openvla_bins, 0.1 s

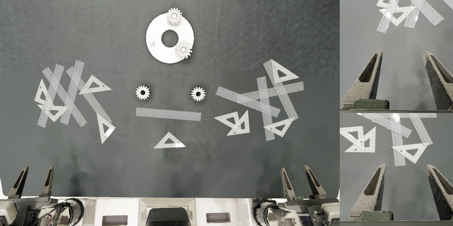R 322 152 461, -7 -88 47, 99 -12 -9, 55. L -347 153 467, -6 -88 46, 99 1 15, 55. Camera 563, -1 16 -99

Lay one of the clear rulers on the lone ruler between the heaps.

127 111 128 101 141 115 105 129 113 128 100 117 140 104
